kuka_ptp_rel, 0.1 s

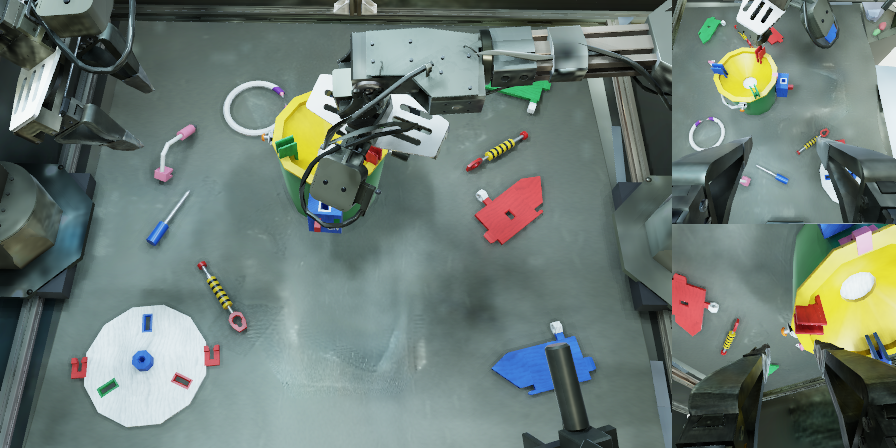R joints 0 20 -15 -14 92 -63, 59 -41 184, 25 -13 -96, 43 90 -1, 33. L joints 1 -46 32 -1 63 0, 4 217 308, 0 -64 -77, -100 0 0, 62. Camera -374 3 836, 44 2 -90, 3 -100 -1

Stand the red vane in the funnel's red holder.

R: PTP_REL {A1 0.33, A2 -2.79, A3 4.49, A4 -0.78, A5 -2.59, A6 -2.78}
R: GRIP(32.3)
L: GRIP(63.1)
